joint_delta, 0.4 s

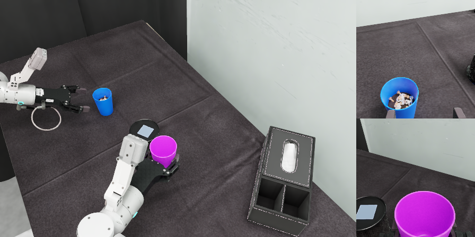R joints -1 39 -19 -112 34 17 3, 493 -113 160, 81 53 -25, 54 -84 0, 57. L joints 23 59 18 -127 -49 8 26, 396 219 108, 88 -20 -43, -22 -98 0, 72. Camera 311 -484 773, 33 56 -76, 86 -51 0

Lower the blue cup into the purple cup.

R500500500500500500500483 L573528449510484444503501
